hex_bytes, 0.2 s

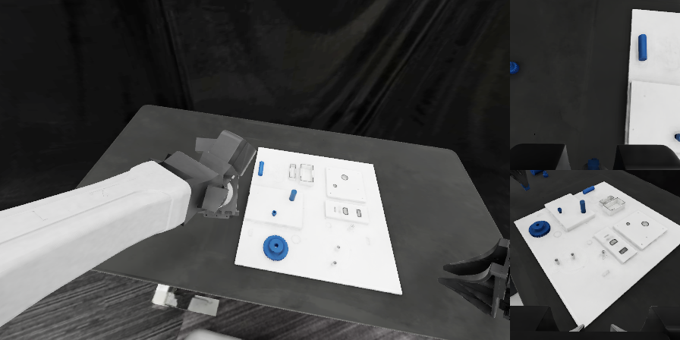R 390 431 95, -55 59 59, 74 2 67, 30. L -54 466 237, 1 85 52, 100 1 -4, 9. Camera 548, 4 79 61, 100 -5 0

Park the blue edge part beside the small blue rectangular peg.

80080080080080080098F8C75198948317EA7D0FFF
